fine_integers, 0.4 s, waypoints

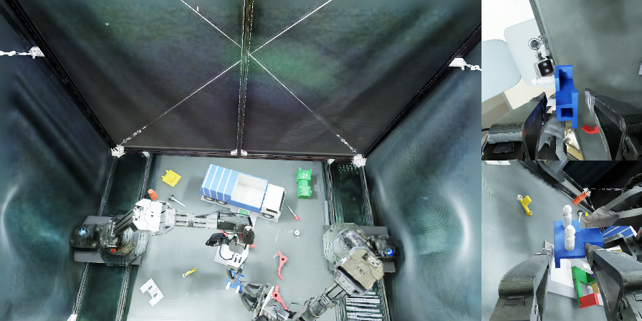R -172 -24 132, 49 85 -20, 65 -20 73, 32. L -134 1 144, -65 19 -74, 69 -25 -68, 43. Camera -218 11 1257, 44 -2 -90, 3 -100 3
-17203,-2410,13193,-13653,-18913,-18963,3225,-13444,121,14421,-20268,-14430,5965,4331

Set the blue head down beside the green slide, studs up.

-17234,-2397,13178,-13618,-18920,-18954,0,-10994,-386,17464,-20352,-14340,5963,4408
